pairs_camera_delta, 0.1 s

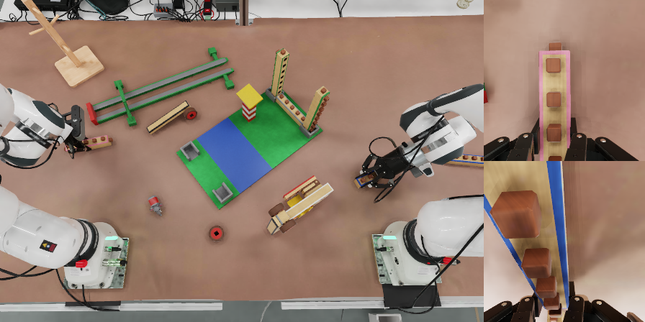R 437 74 1051, -59 52 61, 40 85 -34, 32. L -598 -63 1116, 15 32 93, 23 91 -35, 32. Camera 1036, -1 -35 -94

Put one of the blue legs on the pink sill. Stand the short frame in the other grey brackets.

R: position x=-1 y=-6 z=-14 rotation rx=+0.3 ry=-0.3 rz=-0.4 grip=-32 | L: position x=+0 y=-5 z=-13 rotation rx=+0.1 ry=-0.1 rz=-0.1 grip=-32
